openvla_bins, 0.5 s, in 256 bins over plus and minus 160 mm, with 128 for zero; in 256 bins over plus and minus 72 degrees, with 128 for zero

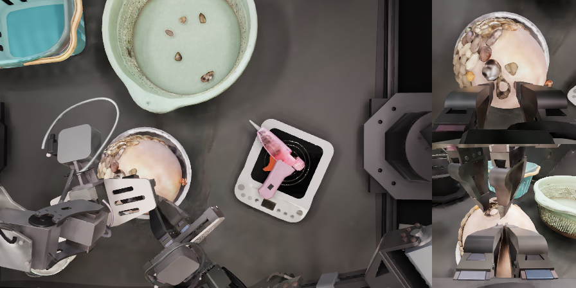R -109 91 563, -64 -73 25, 73 -67 -8, 2. L -146 74 553, 10 -16 98, 96 -23 -14, 24. Camera 689, -8 3 -100

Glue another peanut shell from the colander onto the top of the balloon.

128 128 129 128 128 128 8 126 128 116 128 128 128 89
